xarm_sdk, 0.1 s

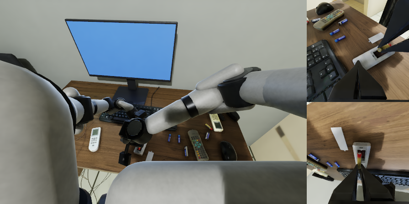R 337 124 53, 23 -24 -94, 35 92 -15, 9. L 403 106 31, -56 -56 -61, -69 72 -3, 0. Base. Camera 63 61 597, 70 1 -72, 0 -100 -1
right.set_servo_cartesian([336.9, 124.0, 53.4, -170.9, 17.5, 162.1])
right.set_gripper_position(84)
left.set_servo_cartesian([402.9, 106.5, 31.2, -176.8, -52.1, -138.8])
left.set_gripper_position(0)
base.move(0.0, 0.0, 0.0)

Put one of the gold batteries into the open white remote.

right.set_servo_cartesian([337.2, 124.0, 53.7, -170.9, 17.5, 162.1])
right.set_gripper_position(18)
left.set_servo_cartesian([396.2, 109.9, 25.3, -180.1, -51.9, -136.4])
